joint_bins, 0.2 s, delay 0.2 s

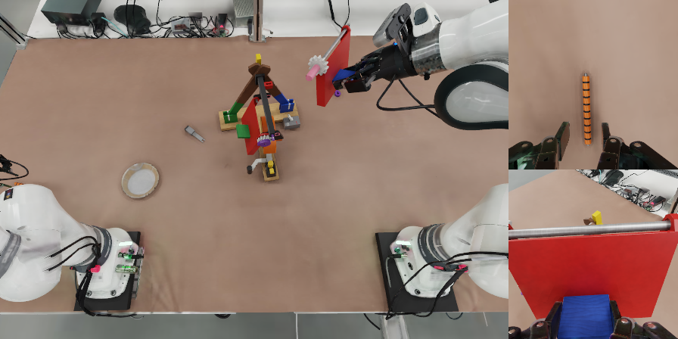R joints 60 -38 -26 -151 8 154 -25, 395 -205 406, 31 59 -75, 83 -55 -10, 51. L joints 110 8 -50 -148 13 154 -27, 232 906 85, 0 0 -100, 98 -22 0, 37. Camera -53 19 934, 35 1 -94, 0 -100 -1

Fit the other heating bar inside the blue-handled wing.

128 128 128 128 128 128 128 32 115 139 145 129 151 137 112 110
